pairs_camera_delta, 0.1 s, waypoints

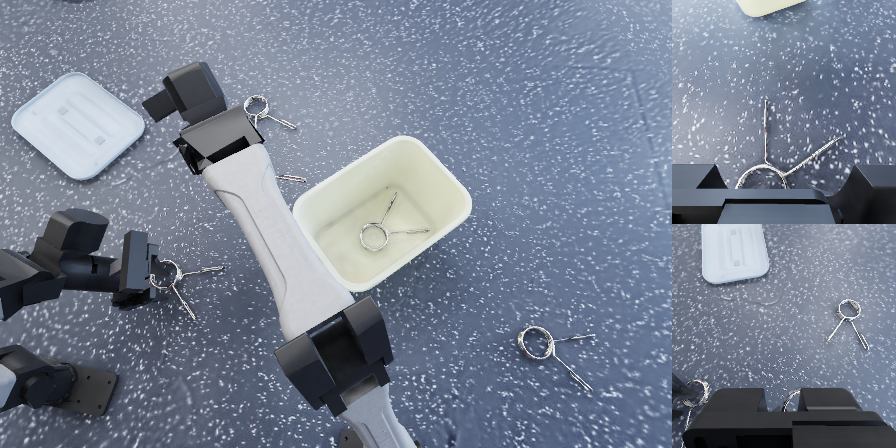R -183 -81 623, -40 -11 91, 75 -61 25, 5. L -337 121 706, 64 21 74, 12 92 -36, 46. Camera 717, -1 -37 -93

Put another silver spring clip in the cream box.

R: position x=+48 y=-28 z=-87 rotation rx=+5.3 ry=-3.6 rz=-0.4 grip=-5 | L: position x=+0 y=-1 z=+0 rotation rx=+0.3 ry=-0.1 rz=-0.3 grip=-1
